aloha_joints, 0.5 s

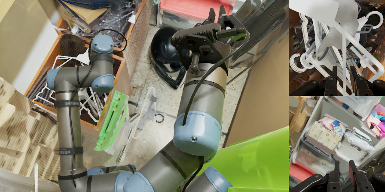R joints -28 -93 -21 -84 35 -21, 476 -56 997, 98 10 -17, 18 -82 55, 17. L joints -64 -83 -81 -107 106 7, 403 331 429, -15 23 -96, 29 -92 -26, 22. Camera 87 -28 1445, 31 12 -94, 36 -93 0
[-1.111, -1.455, -1.417, -1.872, 1.846, 0.130, 0.25, -0.484, -1.618, -0.358, -1.466, 0.611, -0.359, 0.20]

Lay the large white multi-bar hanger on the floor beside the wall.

[-1.115, -1.460, -1.309, -1.947, 1.837, 0.154, 0.00, -0.484, -1.618, -0.358, -1.466, 0.611, -0.359, 0.21]
